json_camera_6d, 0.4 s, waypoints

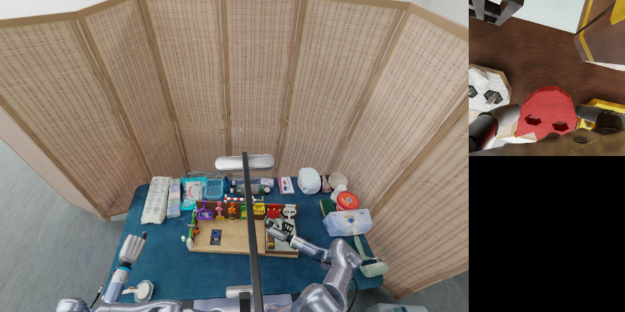R 210 320 1187, 9 -62 78, -96 15 23, 61, tips -15 89 131, -23 143 135, -28 81 85, -45 82 78, -63 85 72. L -440 401 1013, -23 25 94, 36 -88 32, 90, tips 0 72 141, 10 153 148, 16 84 79, 34 90 74, 51 88 66. Camera 1252, -2 -69 -73
{"right": {"position": [0.210, 0.320, 1.187], "rotation": [0.257, 0.774, 0.578, -0.962, 0.147, 0.231], "gripper": 0.061, "thumb": [-0.015, 0.089, 0.131], "index": [-0.023, 0.143, 0.135], "middle": [-0.028, 0.081, 0.085], "ring": [-0.045, 0.082, 0.078], "little": [-0.063, 0.085, 0.072]}, "left": {"position": [-0.440, 0.401, 1.013], "rotation": [-0.904, -0.413, -0.108, 0.361, -0.875, 0.322], "gripper": 0.090, "thumb": [0.000, 0.072, 0.141], "index": [0.010, 0.153, 0.148], "middle": [0.016, 0.084, 0.079], "ring": [0.034, 0.090, 0.074], "little": [0.051, 0.088, 0.066]}}

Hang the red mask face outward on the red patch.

{"right": {"position": [0.136, 0.419, 1.093], "rotation": [0.523, 0.485, 0.701, -0.832, 0.468, 0.298], "gripper": 0.016, "thumb": [-0.015, 0.088, 0.131], "index": [-0.023, 0.143, 0.135], "middle": [-0.028, 0.082, 0.085], "ring": [-0.045, 0.082, 0.078], "little": [-0.063, 0.085, 0.073]}, "left": {"position": [-0.439, 0.401, 1.013], "rotation": [-0.905, -0.412, -0.108, 0.360, -0.875, 0.322], "gripper": 0.097, "thumb": [0.000, 0.072, 0.141], "index": [0.010, 0.153, 0.148], "middle": [0.016, 0.084, 0.079], "ring": [0.034, 0.090, 0.074], "little": [0.051, 0.088, 0.066]}}
